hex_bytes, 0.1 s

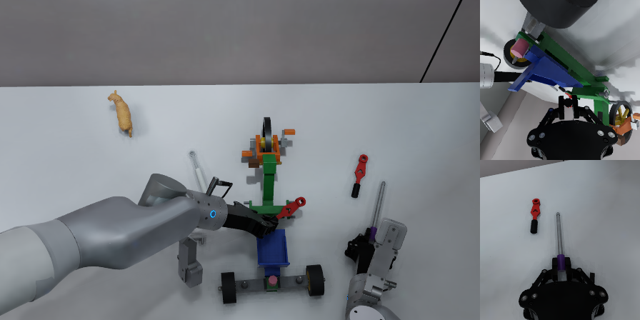R 256 1037 343, 27 51 82, 95 0 -31, 12. L 50 967 346, 67 73 14, -60 42 68, 13. Camera 1052, 0 90 44, 100 0 0

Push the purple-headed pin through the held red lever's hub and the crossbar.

8417FF7C58047F5803FFF800800800800800800FFF
